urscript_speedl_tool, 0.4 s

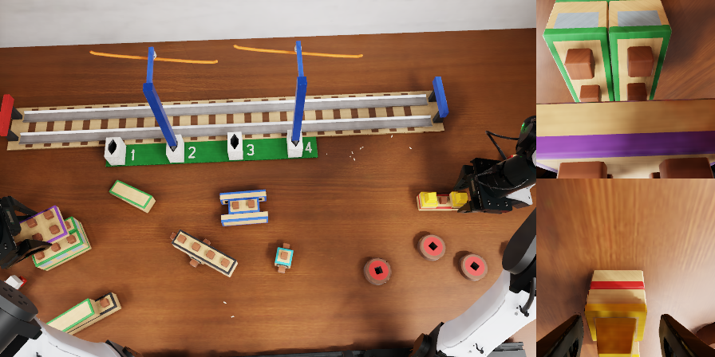R 394 861 302, -28 96 1, 0 1 -100, 48. L -428 800 218, 41 87 27, -50 -4 87, 64. Camera 899, 0 93 37, 100 0 0

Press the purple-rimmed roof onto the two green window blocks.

speedl(in_tool([-0.003, -0.004, -0.053, 0.08, 0.03, -0.02]), a=5) # right
rq_move(123) # right
speedl(in_tool([0.009, 0.000, 0.022, 0.00, 0.01, 0.00]), a=5) # left
rq_move(193) # left
